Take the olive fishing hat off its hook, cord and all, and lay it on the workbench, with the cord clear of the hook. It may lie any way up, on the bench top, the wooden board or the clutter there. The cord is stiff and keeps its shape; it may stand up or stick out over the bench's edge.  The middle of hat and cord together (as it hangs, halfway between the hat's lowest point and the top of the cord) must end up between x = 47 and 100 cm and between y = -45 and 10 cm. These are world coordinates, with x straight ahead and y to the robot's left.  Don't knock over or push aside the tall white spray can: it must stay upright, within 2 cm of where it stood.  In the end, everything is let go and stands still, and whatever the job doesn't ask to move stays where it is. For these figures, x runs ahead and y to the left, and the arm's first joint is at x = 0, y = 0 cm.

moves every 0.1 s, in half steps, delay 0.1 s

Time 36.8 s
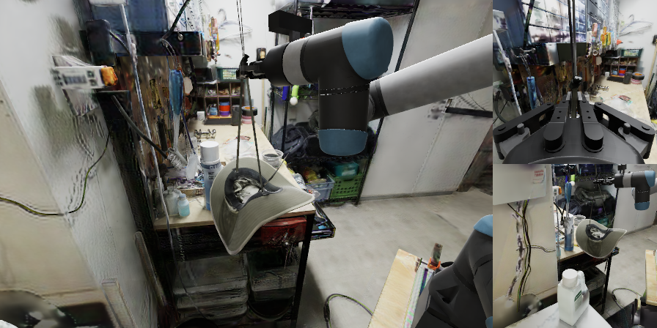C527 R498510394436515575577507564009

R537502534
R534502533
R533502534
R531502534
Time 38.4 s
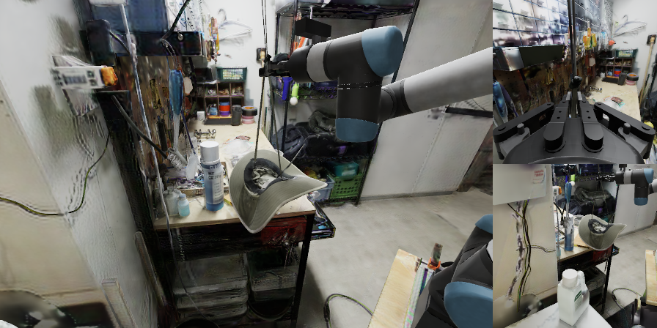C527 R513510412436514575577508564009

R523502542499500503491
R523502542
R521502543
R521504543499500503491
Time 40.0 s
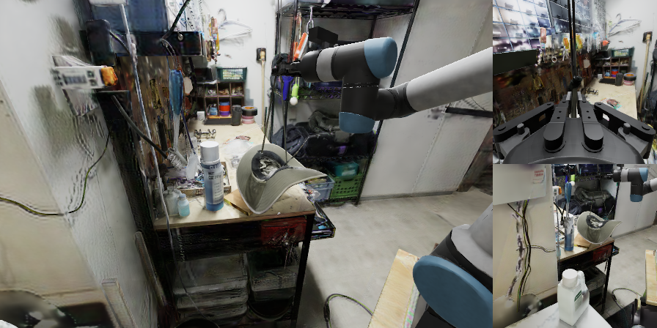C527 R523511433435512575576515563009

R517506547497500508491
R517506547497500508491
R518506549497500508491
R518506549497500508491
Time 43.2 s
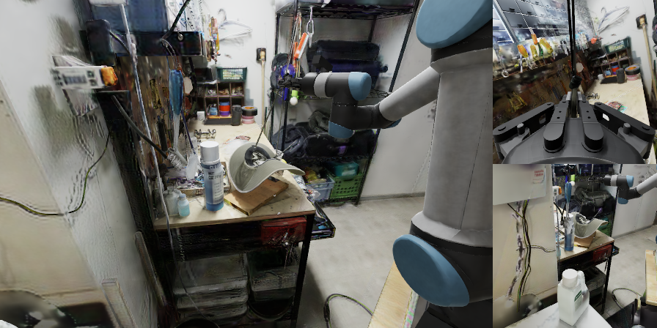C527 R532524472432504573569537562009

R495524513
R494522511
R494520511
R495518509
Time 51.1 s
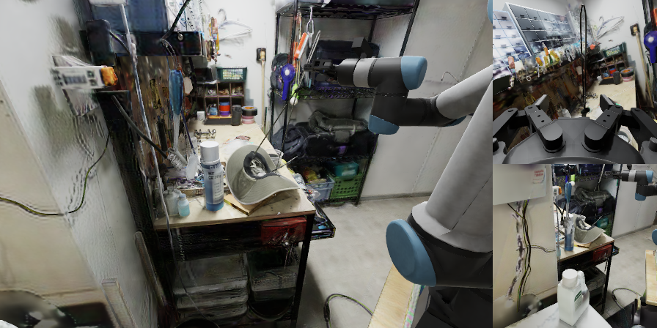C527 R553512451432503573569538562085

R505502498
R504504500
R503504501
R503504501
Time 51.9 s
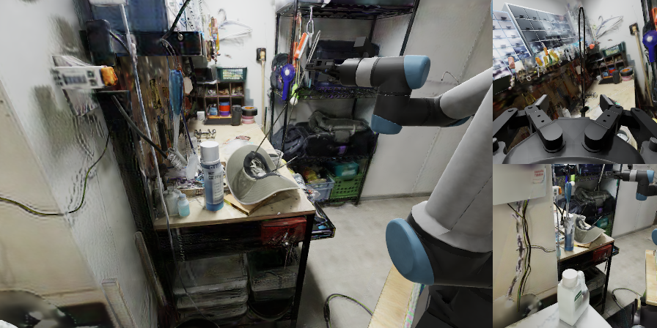C527 R554513450432504573569538562085

hold
hold
hold
hold
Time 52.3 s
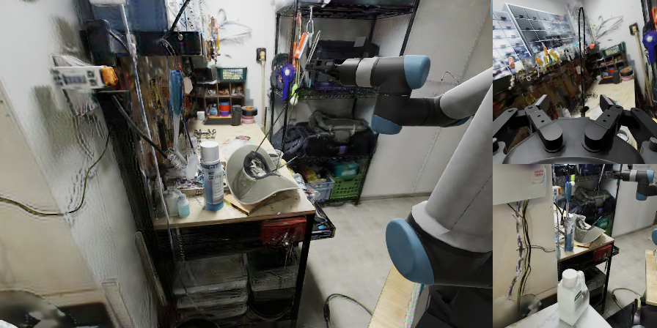C527 R554513450432504573569538562085

hold
hold
hold
hold
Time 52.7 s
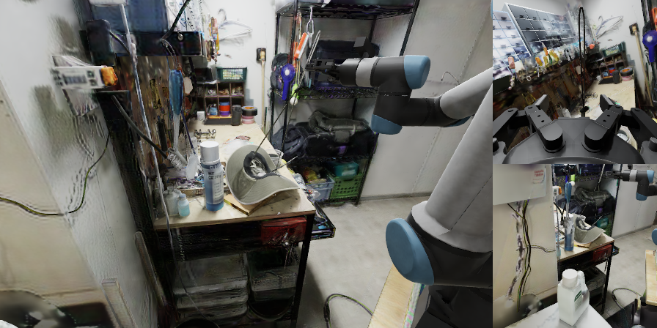C527 R554513450432504573569538562085

hold
hold
hold
hold
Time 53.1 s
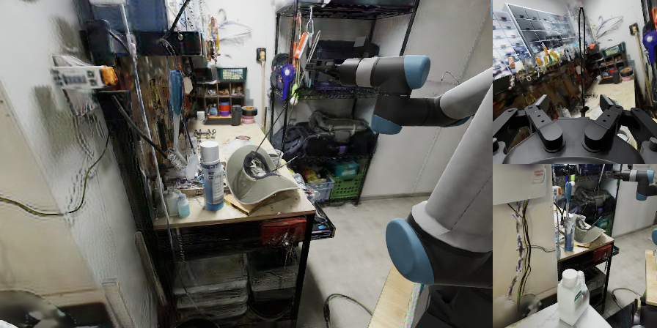C527 R554513450432504573569538562085

done
